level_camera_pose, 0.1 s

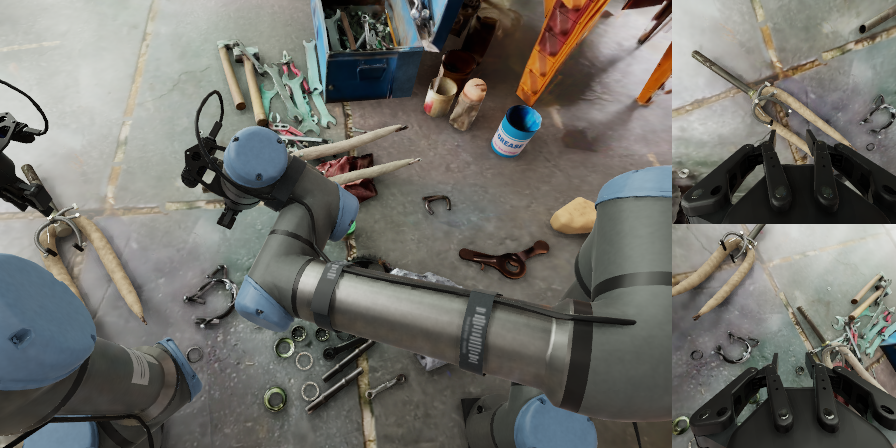R -174 666 406, -29 90 33, 37 -21 91, 44. L -586 700 401, 0 100 -1, 97 -1 -23, 48. Camera 880, 3 88 47, 100 -4 0
R457666352471590533537479591044 L354675350500600499597499477048

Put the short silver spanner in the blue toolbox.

R471675321476595521514482597045
